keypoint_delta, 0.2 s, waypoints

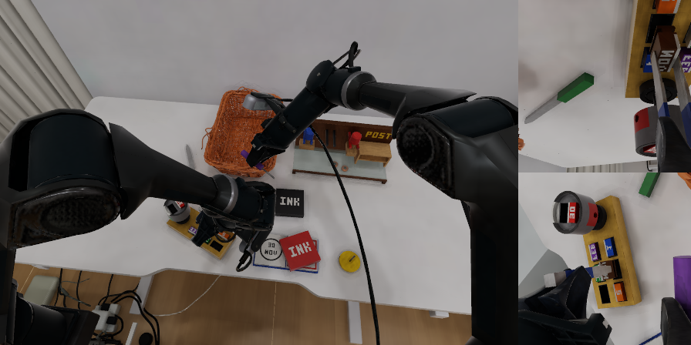R -9 494 366, -60 78 -18, 54 56 62, 13. L -114 570 265, -47 82 34, -55 2 -83, 17. Camera 681, 0 83 56, 100 0 0

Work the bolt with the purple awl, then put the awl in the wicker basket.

R500500500507507508493492492 L501500503508499510491500485
